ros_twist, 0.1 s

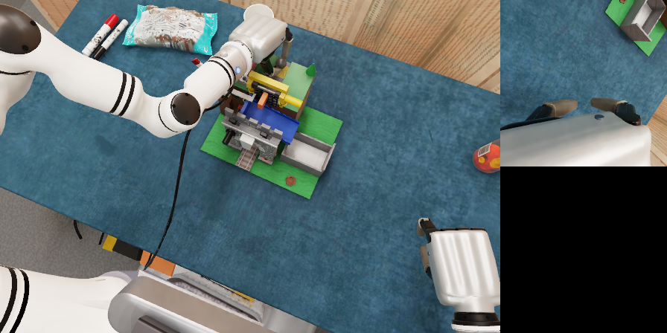R 291 -302 186, 32 19 -93, 79 48 38, 17, tips -4 77 124, -2 119 130, -9 86 77, -27 86 72, -46 90 69. L 543 56 165, 14 -40 -90, 98 -5 18, 22, tips -1 73 134, 0 120 141, 10 86 85, 28 87 81, 46 93 78. Camera 132 -46 767, 28 11 -95, 39 -92 0

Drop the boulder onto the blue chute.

right_twist: {linear: {x: 0.000, y: 0.000, z: 0.000}, angular: {x: 0.00, y: 0.00, z: 0.00}}
right_gripper: {position: 0.024}
right_thumb: {thumb_x: 0.000, thumb_y: 0.000, thumb_z: 0.000}
right_index: {index_x: 0.000, index_y: 0.000, index_z: 0.000}
right_middle: {middle_x: 0.000, middle_y: 0.000, middle_z: 0.000}
right_ring: {ring_x: 0.000, ring_y: 0.000, ring_z: 0.000}
right_little: {little_x: 0.000, little_y: 0.000, little_z: 0.000}
left_twist: {linear: {x: 0.000, y: 0.000, z: 0.000}, angular: {x: 0.00, y: 0.00, z: 0.00}}
left_gripper: {position: 0.000}
left_thumb: {thumb_x: 0.000, thumb_y: 0.000, thumb_z: 0.000}
left_index: {index_x: 0.000, index_y: 0.000, index_z: 0.000}
left_middle: {middle_x: 0.000, middle_y: 0.000, middle_z: 0.000}
left_ring: {ring_x: 0.000, ring_y: 0.000, ring_z: 0.000}
left_little: {little_x: 0.000, little_y: 0.000, little_z: 0.000}
